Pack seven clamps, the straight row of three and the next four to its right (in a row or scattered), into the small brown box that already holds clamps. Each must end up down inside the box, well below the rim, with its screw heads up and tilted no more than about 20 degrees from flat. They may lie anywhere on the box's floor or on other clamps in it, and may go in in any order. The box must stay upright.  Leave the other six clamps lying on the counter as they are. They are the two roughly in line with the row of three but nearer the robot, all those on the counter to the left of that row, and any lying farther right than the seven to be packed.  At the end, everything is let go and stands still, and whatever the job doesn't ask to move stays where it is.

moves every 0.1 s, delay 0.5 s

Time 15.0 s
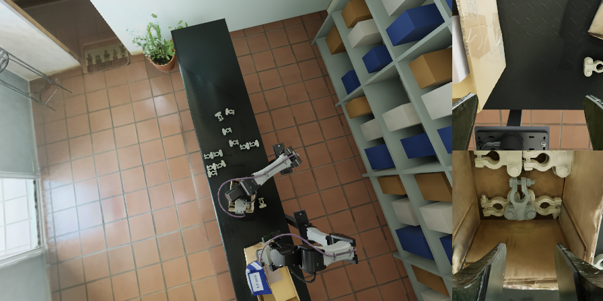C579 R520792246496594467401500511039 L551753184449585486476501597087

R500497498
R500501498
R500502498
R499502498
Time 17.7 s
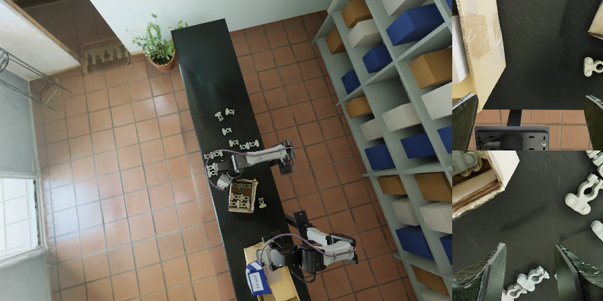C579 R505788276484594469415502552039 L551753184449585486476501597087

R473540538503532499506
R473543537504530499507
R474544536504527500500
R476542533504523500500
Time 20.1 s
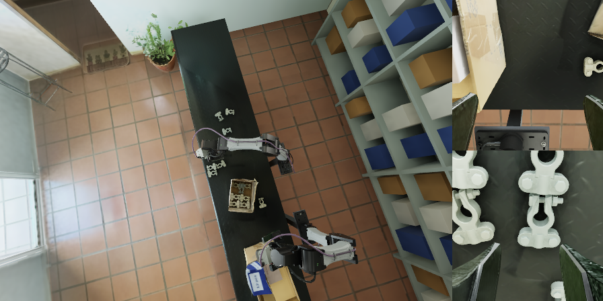C579 R482816305468594487471503596047 L551753184449585486476501597087

R500500502
hold
hold
hold
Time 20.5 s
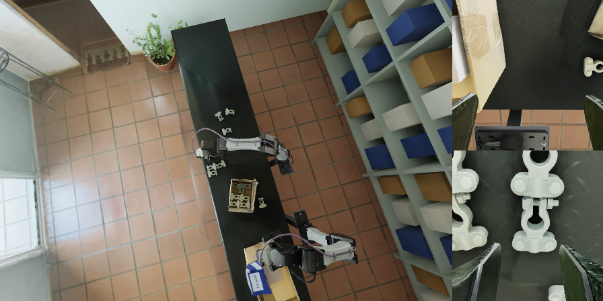C579 R482819307469594490473501596047 L551753184449585486476501597087

R501510500
R501521500499501501500
R501529500
R499529500
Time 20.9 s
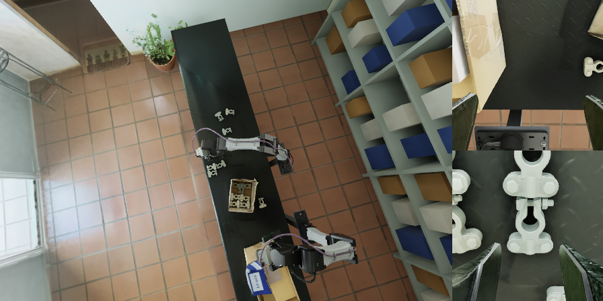C579 R482820308469595491474500597047 L551753184449585486476501597087

R495521500
R494513500
R494506500
R496503500
R498503500
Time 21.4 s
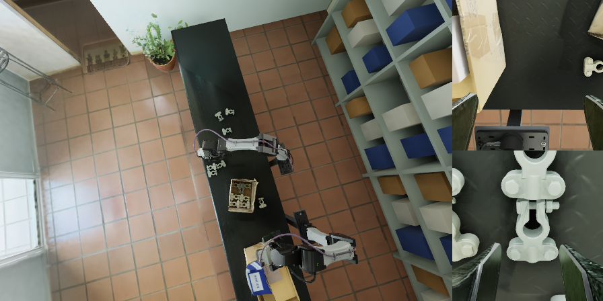C579 R484826308470595491475501597047 L551753184449585486476501597087

R500503500
R501503500
R501503500
R501503499
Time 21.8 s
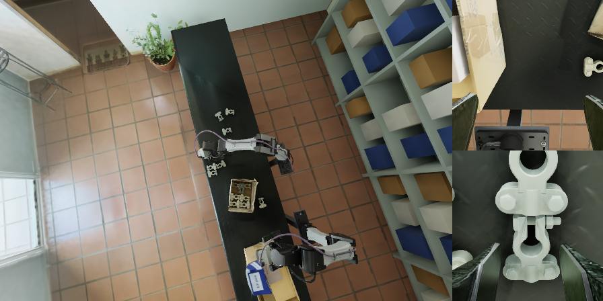C579 R483830308468595492475500597047 L551753184449585486476501597087

R501502499
R500501499500500499460
R500500500500500500460
R500500499500500500469
R500499499500499500472
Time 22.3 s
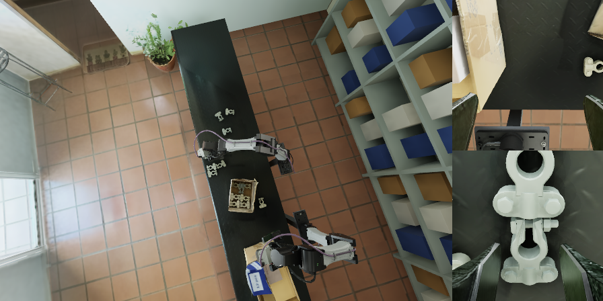C579 R482831308468594492475500597047 L551753184449585486476501597087

R500499500500499500472
R500500499500499500472
R500488500
R500476500
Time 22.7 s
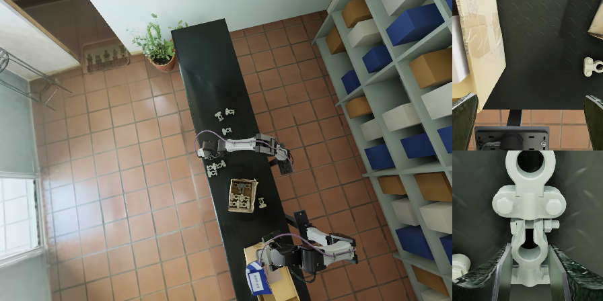C579 R482831308468594492476500597028 L551753184449585486476501597087

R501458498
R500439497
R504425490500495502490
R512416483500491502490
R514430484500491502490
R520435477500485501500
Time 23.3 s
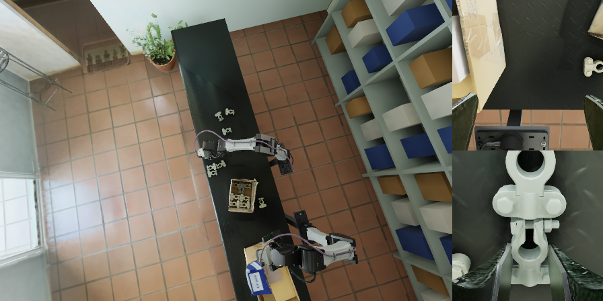C579 R483830308469595492476501597028 L551753184449585486476501597087

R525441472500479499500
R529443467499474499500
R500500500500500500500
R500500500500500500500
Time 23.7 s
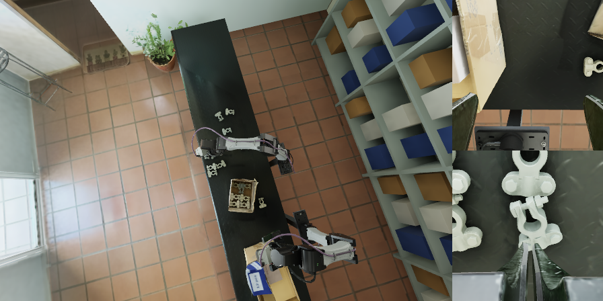C579 R481813307468594491473500596000 L551753184449585486476501597087

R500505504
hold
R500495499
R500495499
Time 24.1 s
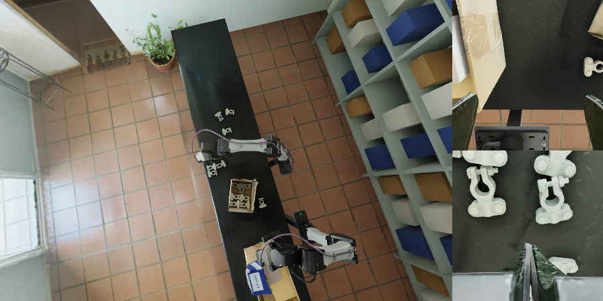C579 R485805302471595488460499591000 L551753184449585486476501597087

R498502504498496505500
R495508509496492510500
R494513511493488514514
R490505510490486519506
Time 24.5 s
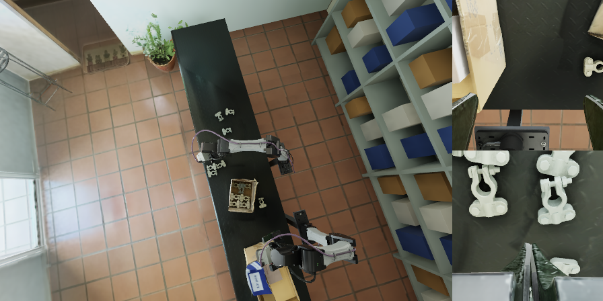C579 R485807302472595488461500592000 L551753184449585486476501597087

R484490504492488520500
R480484499493489520540
R481485496494490517540
R487490497495492514530
R490492500495493511506
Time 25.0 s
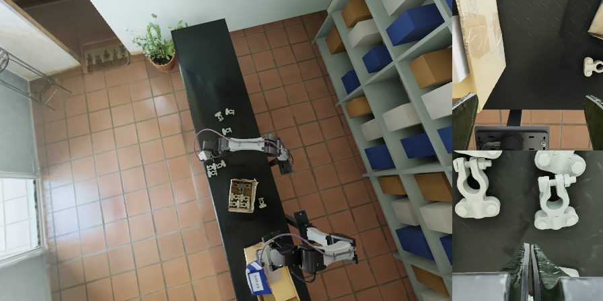C579 R487816306473595484457503590005 L551753184449585486476501597087

R491492500496494511505
R491491500496494511500
R493494499496494510500
R493491498496495509500
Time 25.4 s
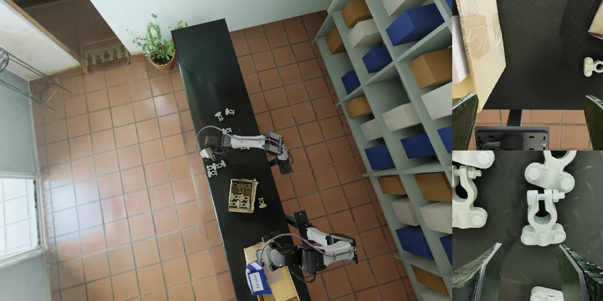C579 R485817307464591477450502587045 L551753184449585486476501597087

R492488498497496508500
R493487497497497507500
R495488497497497507500
R495488497497497506500
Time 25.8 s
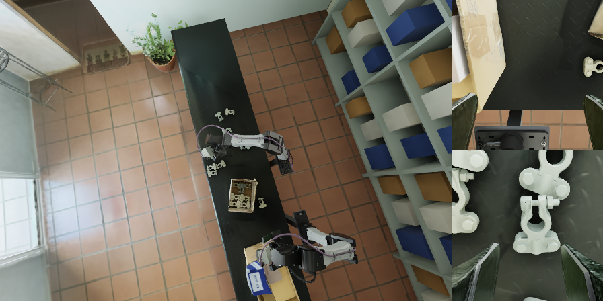C579 R484820308461588474447502585050 L551753184449585486476501597087

R496488497497497506500
R496488497498498505500
R497489498499499504500
R498492499499499503500
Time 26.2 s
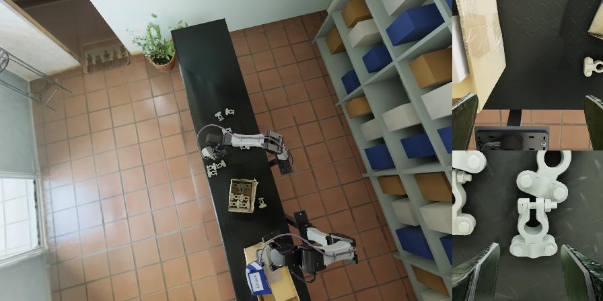C579 R483820309460587473446501584050 L551753184449585486476501597087

R500497499
R501501500
R501502500
hold
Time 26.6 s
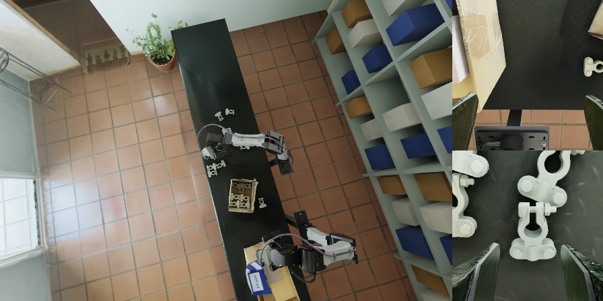C579 R482819308458585470444501583050 L551753184449585486476501597087

hold
R499512501
R499523502
R499530502
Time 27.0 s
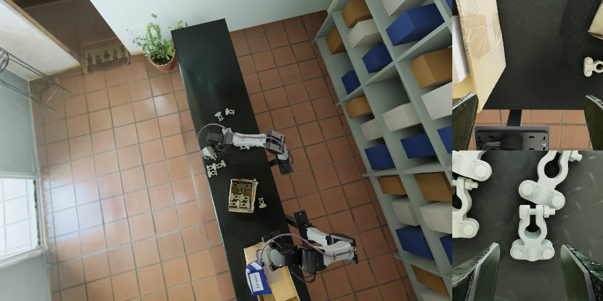C579 R482817308456584469443501582050 L551753184449585486476501597087

R498534501
R497531501
R498529501
R499524500500500497500
R500519500500500497500
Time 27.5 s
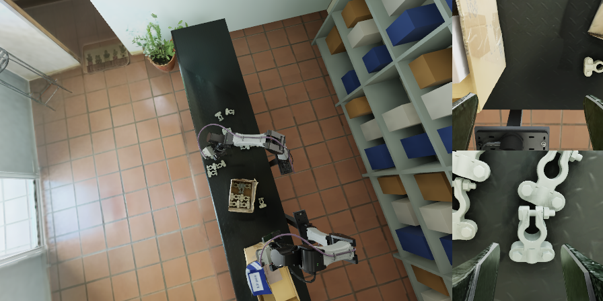C579 R482820308455584469444500583050 L551753184449585486476501597087

R501518500500500497500
R502518500500500496500
R502518500500500496500
R503518500500500496500
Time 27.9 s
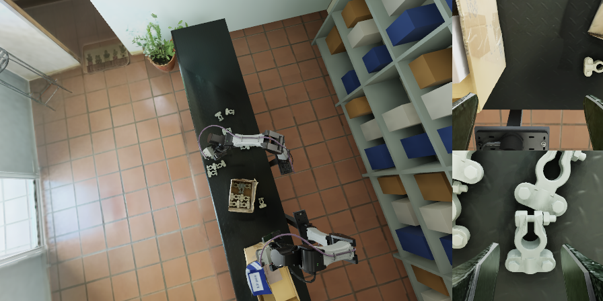C579 R481823308454583469444499583050 L551753184449585486476501597087

R502515500500500496500
R502509500
R500503500501500499460
R500500500501500500460
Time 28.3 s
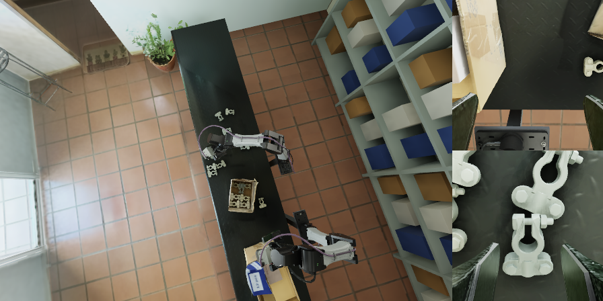C579 R481824308453583470444499583050 L551753184449585486476501597087

R500499500501500500465
R500499500501500500473
R500499500501500500472
R500499500500500500472
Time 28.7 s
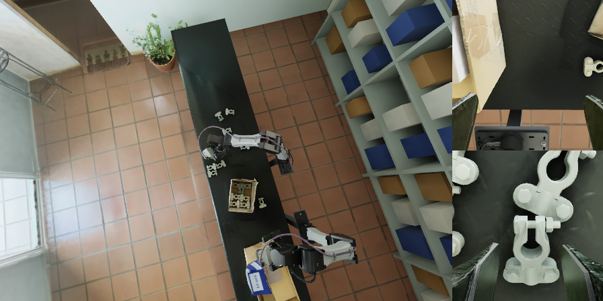C579 R482828308456584469444501583042 L551753184449585486476501597087

R500488501
R500477500
R501460499
R500442498
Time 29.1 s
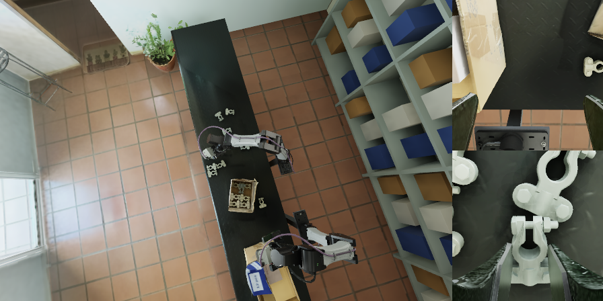C579 R482828308456584469444501583028 L551753184449585486476501597087

R504427492501498501490
R510418486502495502490
R519417478502490500490
R526422472503486498490
R533431467503482495490
R540438464504479493490
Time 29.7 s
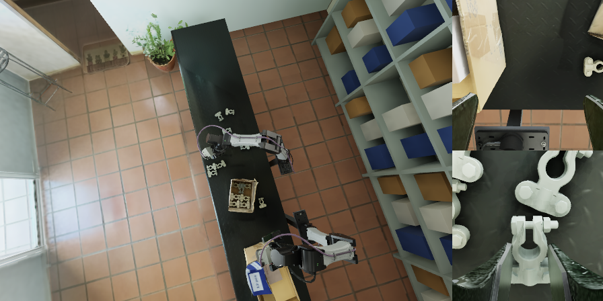C579 R481823308458585469444503583028 L551753184449585486476501597087

R546444460505477493490
R549448457505476494490
R550457459505478495490
R548462463505480495490
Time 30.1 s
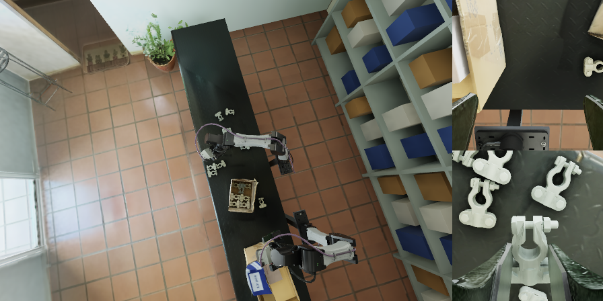C579 R482802302459585467436499577028 L551753184449585486476501597087

R543468471505484497490
R540472472505485498490
R540476472505485499490
R538477472505486500490
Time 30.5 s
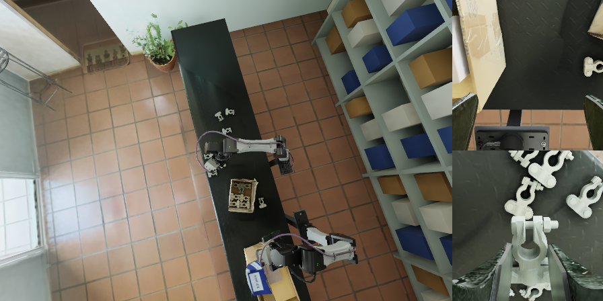C579 R489790288472588462419500559029 L551753184449585486476501597087

R538482472505486500490
R539488473505486499490
R538492476505487498490
R538498476505488498490
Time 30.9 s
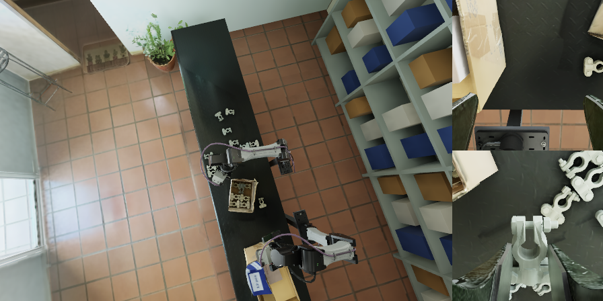C579 R499785276484591462409501542029 L551753184449585486476501597087

R536501478505490499490
R534501480504492500490
R523495487502496502490
R516494490
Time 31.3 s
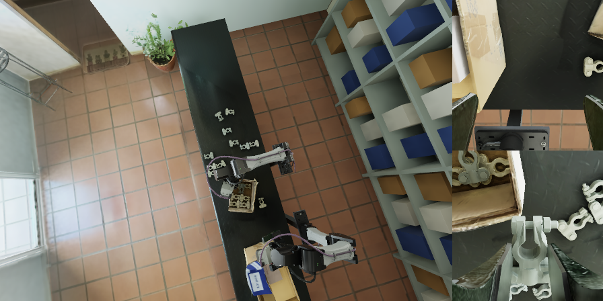C579 R507784264490592463404500526029 L551753184449585486476501597087

R512494491499501503490
R512495491499502503490
R511494490499502503490
R510493492499502503490
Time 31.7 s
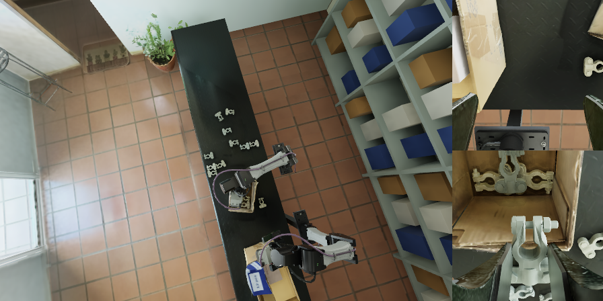C579 R517788255500595467401504512029 L551753184449585486476501597087

R509491495499502504490
R508490496499503504490
R509490496499503503490
R508491496499502503490
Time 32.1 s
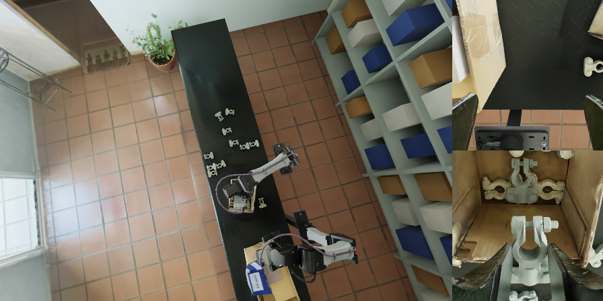C579 R520790251500595468401504510029 L551753184449585486476501597087

R508491497499502503490
R506490500499502503490
R505488502498503503490
R504487503498503503490
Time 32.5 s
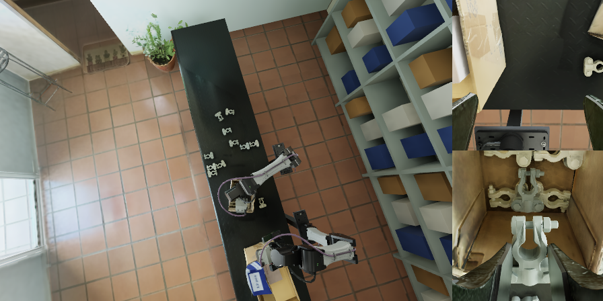C579 R522792248500595469400503509029 L551753184449585486476501597087

R504487503498503503490
R504487503499503503490
R503489503499502502490
R502493502
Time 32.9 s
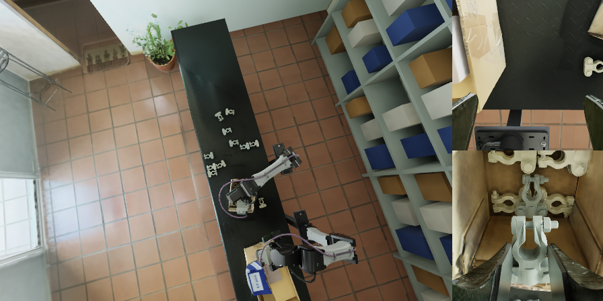C579 R523793246500595469400503509029 L551753184449585486476501597087

R502499501
hold
hold
hold
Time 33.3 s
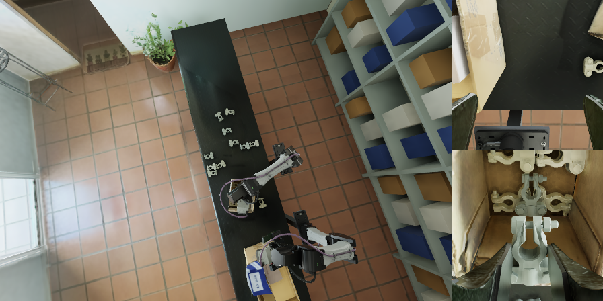C579 R523791247498595468401501510029 L551753184449585486476501597087

R500516500
R498530499
R497538499
R493540496
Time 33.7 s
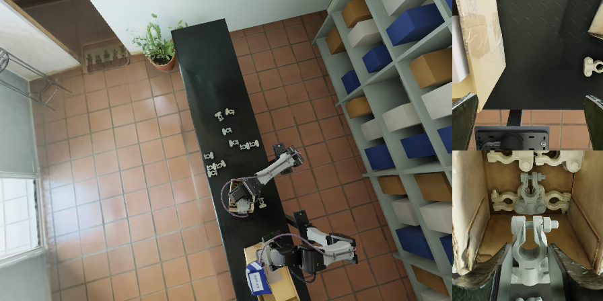C579 R524790247496594467401500511029 L551753184449585486476501597087

R489540493497500504490
R489542493497500504490
R489542493497500504490
R488542493497500504490
R488536493497500504490
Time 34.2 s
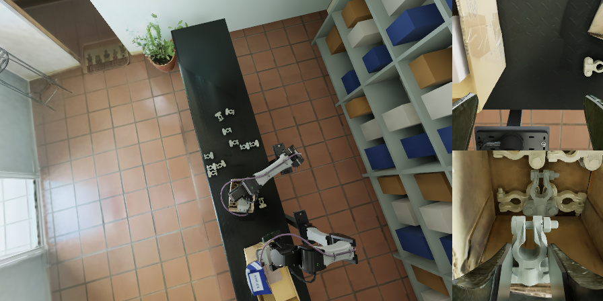C579 R526798249501595470401504511029 L551753184449585486476501597087

R489531494498500503490
R490522494
R491515495
R494512497
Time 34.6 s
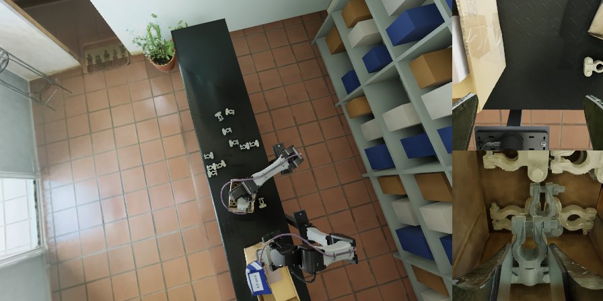C579 R526812249499595469401503511029 L551753184449585486476501597087

R496512498
R497512499
R498512499
R499511500
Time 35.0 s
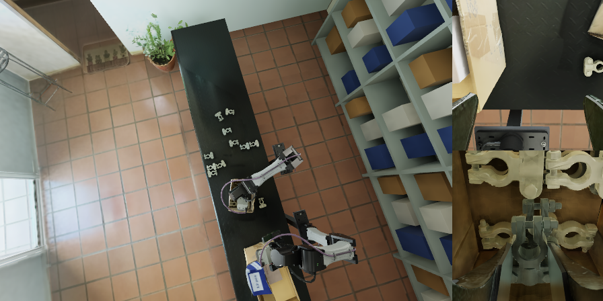C579 R525817248497595468401501511029 L551753184449585486476501597087

R499506500
R499502500500500500514
R499500500500499500512
R500500500500499500511
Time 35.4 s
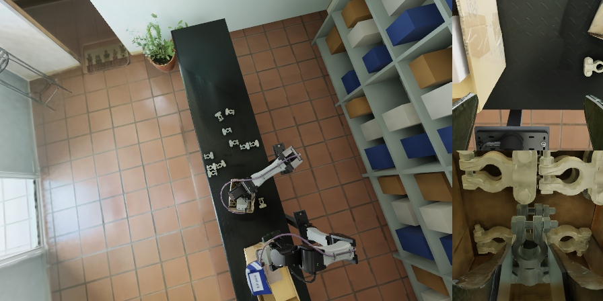C579 R524818247496594467401500511029 L551753184449585486476501597087

hold
hold
hold
R500487500
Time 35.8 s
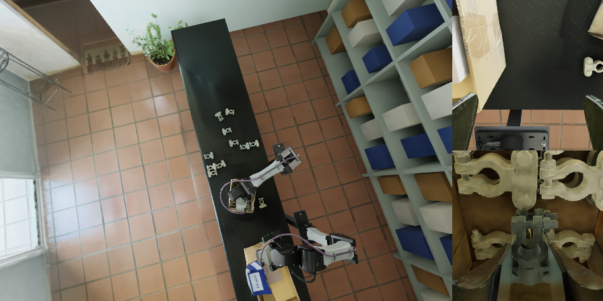C579 R524820247497595468401501511034 L551753184449585486476501597087

R500474500
R499457499
R500443500
R505437503
R510434506
R513436508
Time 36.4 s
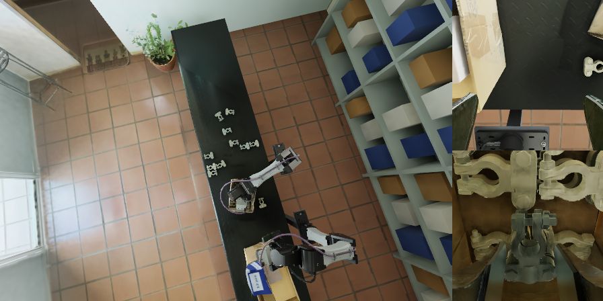C579 R523819247497595468401500511039 L551753184449585486476501597087

R515439509502500497500
R516458511502500497500
R516476511502500496500
R516489511503500496500
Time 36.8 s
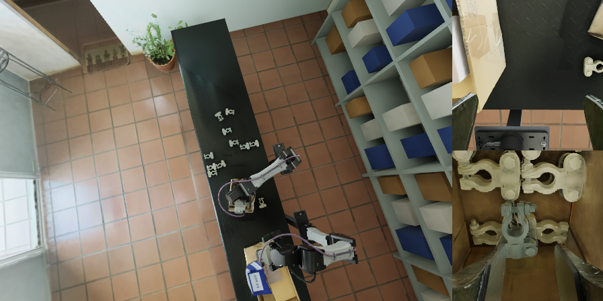C579 R520806244495594466401498511039 L551753184449585486476501597087

R512489508502500497500
R509488506
R507488505
R506489503
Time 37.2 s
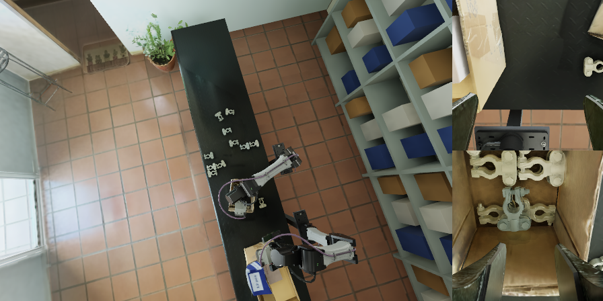C579 R520791244494594466401498511039 L551753184449585486476501597087

R504491502
R502493502
R500494501
R500496499
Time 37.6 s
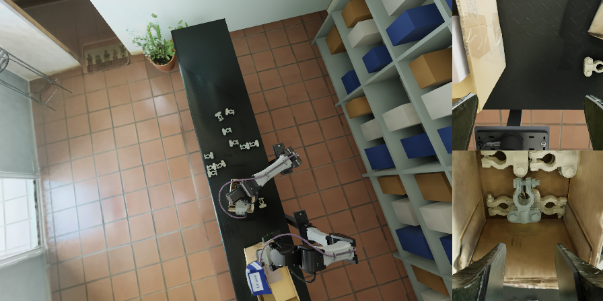C579 R522791246497595468401501511039 L551753184449585486476501597087

hold
hold
hold
hold
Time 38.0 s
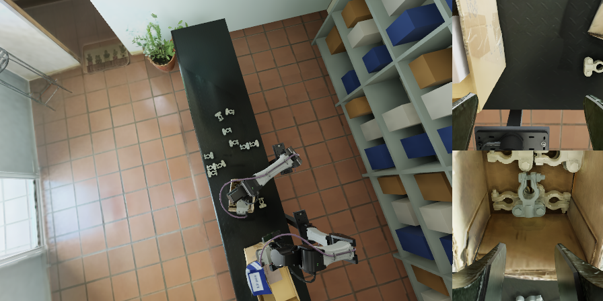C579 R523789247498595468401501511039 L551753184449585486476501597087

R497501514499501501500
R494501529499503501500
R496502529
R496507535498506499500
R498512535498508498500
R498514536497509498500
R495512536495513499500
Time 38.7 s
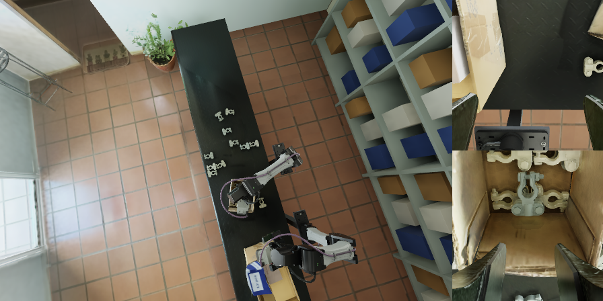C579 R523788248496594468401500512039 L551753184449585486476501597087

R493511535493516501500
R493510522493512501500
R491511522493514502500
R490513523492517502500
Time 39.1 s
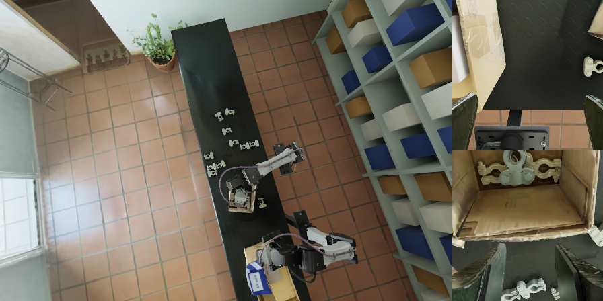C579 R521787261492595468402499521039 L551753184449585486476501597087

R490517531491522503500
R488516536491525504500
R487517534491525505500
R485517533491524506500
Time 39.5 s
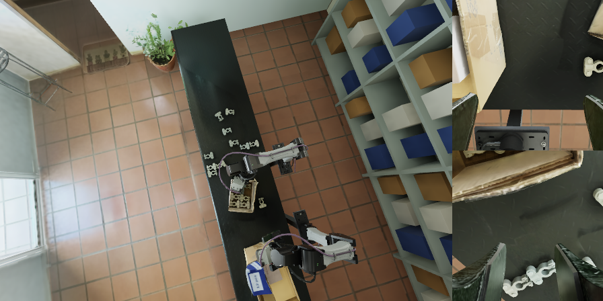C579 R521788274486594468407499537039 L551753184449585486476501597087

R484519532492524506500
R484520533492524507500
R483521533492524508500
R483522534493524508500
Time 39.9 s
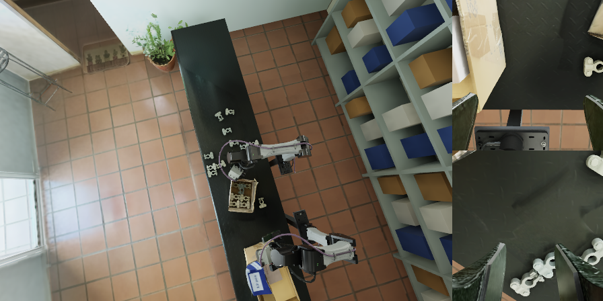C579 R520792286478592468417500556039 L551753184449585486476501597087

R482523534493524509506
R481524534494524510506
R484517522495517509500
R483518522496514509500
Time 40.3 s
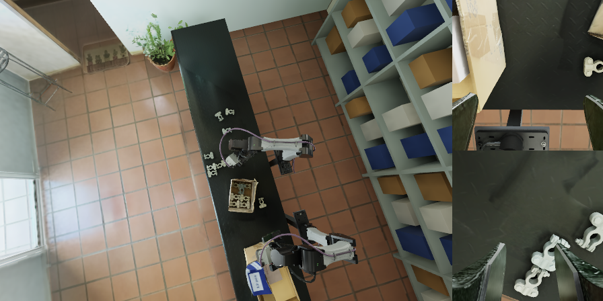C579 R518797299467590472435500576039 L551753184449585486476501597087

R482519525497513509500
R485524529497514508500
R487521520497510506500
R487523515497505504506
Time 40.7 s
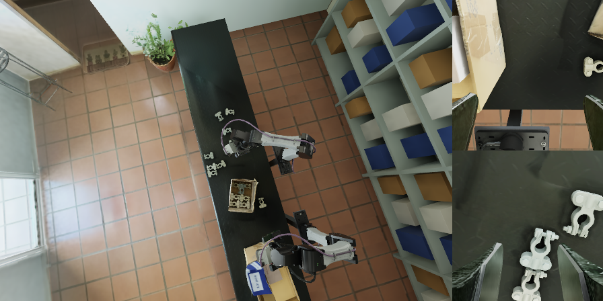C579 R517804311458588479456501590045 L551753184449585486476501597087

R488525513497503503506
R491528513496502502500
R493527511497501502500
R493523508497500502500
